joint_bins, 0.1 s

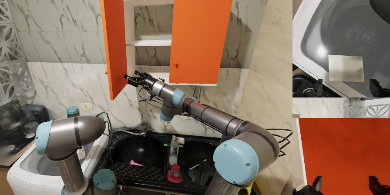R joints 128 -99 102 -200 -64 8, 264 215 764, 41 88 25, -91 42 0, 88. L joints 119 -99 125 -123 -89 85, 291 635 195, 8 7 -99, 82 56 11, 88. Camera -545 1 996, 90 14 -41, 15 -99 0

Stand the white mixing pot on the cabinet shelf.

128 128 128 128 128 128 255 128 129 128 128 128 128 255
